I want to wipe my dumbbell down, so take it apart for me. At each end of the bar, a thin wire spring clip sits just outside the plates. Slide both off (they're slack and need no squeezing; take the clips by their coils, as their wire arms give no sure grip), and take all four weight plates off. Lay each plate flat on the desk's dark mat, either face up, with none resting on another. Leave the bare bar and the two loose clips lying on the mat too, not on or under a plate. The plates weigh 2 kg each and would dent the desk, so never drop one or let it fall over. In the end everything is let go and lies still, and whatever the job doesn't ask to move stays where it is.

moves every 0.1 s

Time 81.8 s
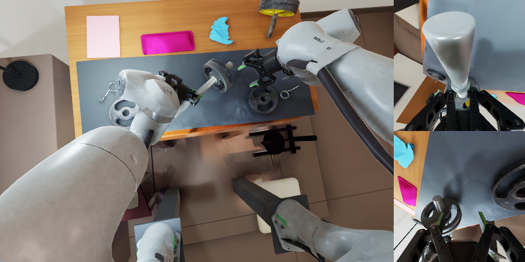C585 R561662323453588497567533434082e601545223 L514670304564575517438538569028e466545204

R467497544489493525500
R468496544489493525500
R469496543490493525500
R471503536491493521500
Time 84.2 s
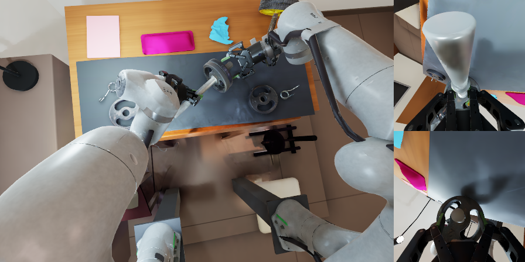C585 R543670334426563478559546433082e607573243 L514670304564575516438538569028e466545204

R498500501
R498500499
R499499498
R500499498
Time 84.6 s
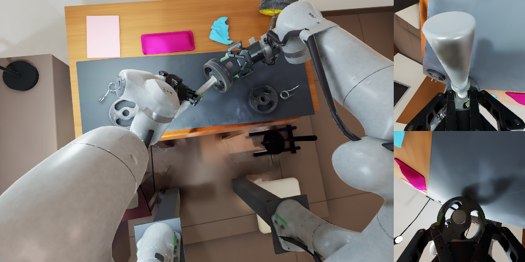C585 R542670334426563477559546434082e607575243 L514670304564575516438538569028e466545204

R500499498
hold
hold
hold
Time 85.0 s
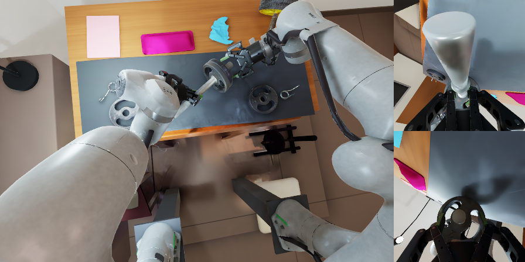C585 R542670334426563477559545433082e607575243 L514670304564575516438538569028e466545204

R498499497494499495500
R495500494489498490500
R492500494485498486500
R489503497484498483500
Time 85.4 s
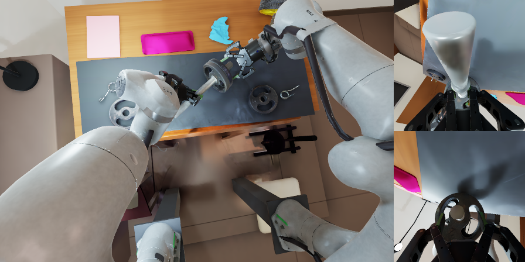C585 R542668331432566468564531429082e606577244 L514670304564575516438538569028e466545204

R486506496489498487500
R486508497495499492500
R489509497499499497500
R492506495
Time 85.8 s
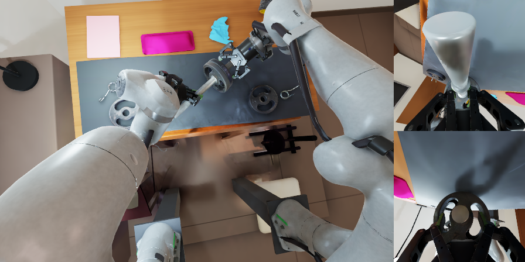C585 R537670329438569462567521428082e603583245 L514670304564575516438537569028e466545204

R495503496
R495501496
R494501494
R495501495
